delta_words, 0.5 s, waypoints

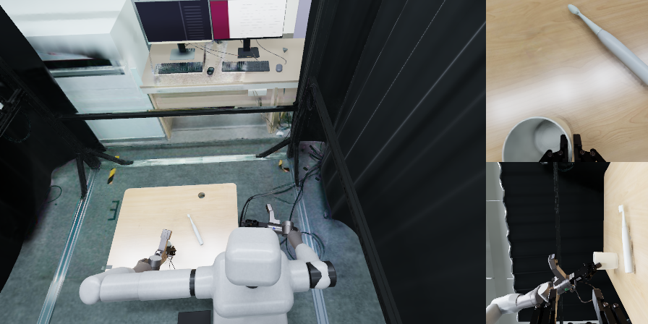R -12 1339 483, -99 -10 12, -11 99 -4, 43. L -432 1418 367, 6 84 54, 98 6 -20, 6. Camera 1499, -1 83 56, 100 1 0

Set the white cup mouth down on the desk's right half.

R left 1 down 2 near 3 tipaway 0 close 1 L right 7 up 32 away 4 tipaway 0 close 6
